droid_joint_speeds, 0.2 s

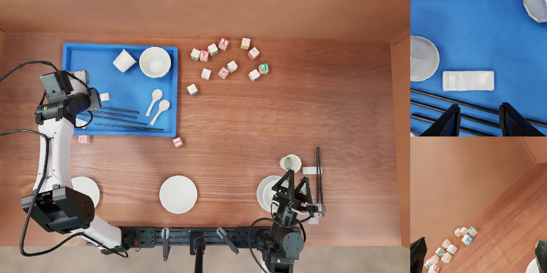R joints -4 0 1 1 15 39, 234 -309 201, 94 -33 1, -25 -73 -63, 91. L joints 15 124 101 -44 4 5, 499 369 99, 42 2 -91, 15 -99 5, 31. Camera 296 -4 940, 8 -3 -100, 2 -100 3

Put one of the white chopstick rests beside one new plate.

[0.00, 0.00, 0.00, 0.00, 0.00, 0.00, 0.00, 0.00, 0.02, -0.09, 0.10, 0.00, 0.02, 0.65]
